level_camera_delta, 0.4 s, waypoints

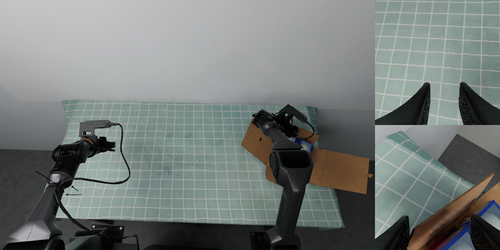R 463 820 458, 78 60 17, 41 -28 -87, 59. L -331 727 342, -10 81 58, 99 6 8, 29. Camera 911, 0 87 50, 100 0 0

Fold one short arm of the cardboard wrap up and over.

R493472516490482520499 L500500500500500500501
